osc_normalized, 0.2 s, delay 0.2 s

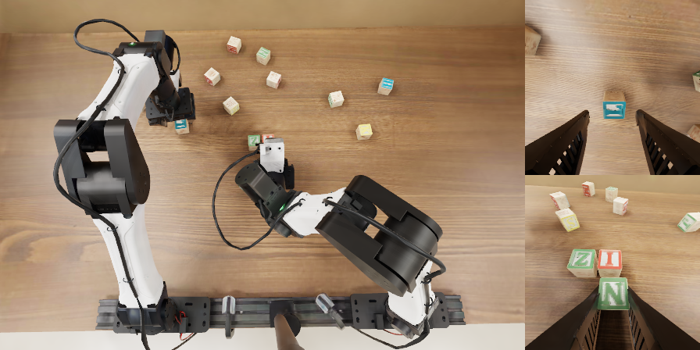R 361 12 16, 83 0 -56, 3 -100 4, 29. L 453 245 47, 2 0 -100, 15 -99 0, 58. Camera 65 30 786, 31 0 -95, -2 -100 -1

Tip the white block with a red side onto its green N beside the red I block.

[0.002, 0.002, -0.002, 0.000, 0.000, 0.000, 0.58, 0.001, -0.006, -0.005, -0.010, 0.001, 0.000, -0.28]
